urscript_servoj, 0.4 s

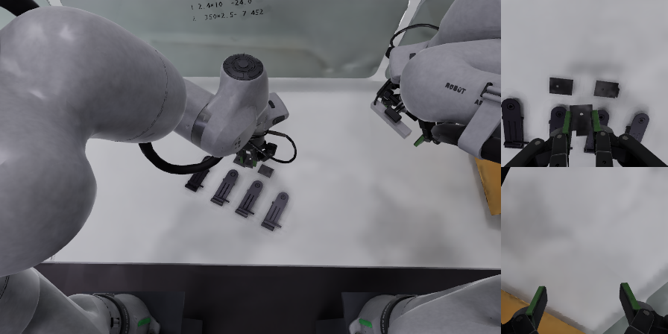R joints 19 -27 -19 -152 -11 126 -120, 386 -309 236, 0 0 -100, 77 63 0, 90. L joints -35 13 -1 -140 -1 152 -16, 395 13 72, 0 -2 -100, -29 -96 2, 27. Camera 3 2 849, 43 1 -90, 0 -100 -1
servoj([0.3263, -0.4645, -0.3390, -2.6524, -0.1837, 2.1999, -2.0912]) # right
rq_move(1) # right
servoj([-0.6061, 0.2183, -0.0248, -2.4354, -0.0194, 2.6585, -0.2832]) # left
rq_move(178) # left

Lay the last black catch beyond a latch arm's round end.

rq_move(0) # right
servoj([-0.7538, 0.4130, -0.0691, -2.2507, 0.0608, 2.6579, -0.3686]) # left
rq_move(255) # left
